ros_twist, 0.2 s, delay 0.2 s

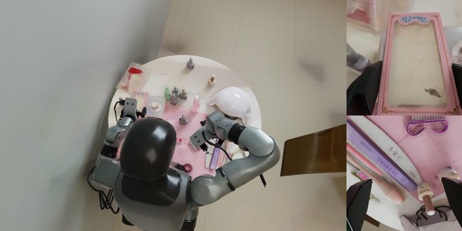R 243 -156 99, 5 -6 -100, 74 67 -1, 75. L 340 188 45, 86 2 -51, 2 -100 -1, 69. Camera -82 -69 897, 44 9 -90, 21 -98 0

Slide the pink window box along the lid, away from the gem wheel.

right_twist: {linear: {x: 0.000, y: 0.000, z: 0.000}, angular: {x: 0.00, y: 0.00, z: 0.00}}
right_gripper: {position: 0.076}
left_twist: {linear: {x: 0.013, y: 0.001, z: -0.020}, angular: {x: -0.04, y: 0.02, z: 0.04}}
left_gripper: {position: 0.028}
